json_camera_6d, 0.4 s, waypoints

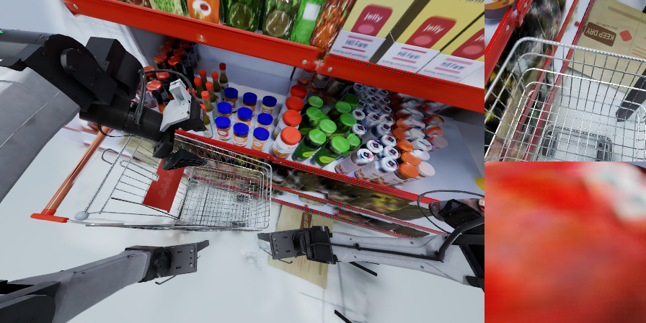R 716 157 448, 63 -44 65, 72 64 -27, 71. L -101 -44 340, 68 24 69, 12 90 -43, 97. Camera 555, 6 -45 -89
{"right": {"position": [0.716, 0.157, 0.448], "rotation": [0.293, -0.635, -0.715, 0.723, 0.637, -0.270], "gripper": 0.071}, "left": {"position": [-0.101, -0.044, 0.340], "rotation": [0.720, -0.374, -0.585, 0.116, 0.895, -0.430], "gripper": 0.097}}

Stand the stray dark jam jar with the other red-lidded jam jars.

{"right": {"position": [0.531, 0.103, 0.448], "rotation": [0.278, -0.667, -0.692, 0.917, 0.399, -0.016], "gripper": 0.030}, "left": {"position": [-0.101, -0.044, 0.340], "rotation": [0.720, -0.375, -0.584, 0.116, 0.895, -0.431], "gripper": 0.098}}
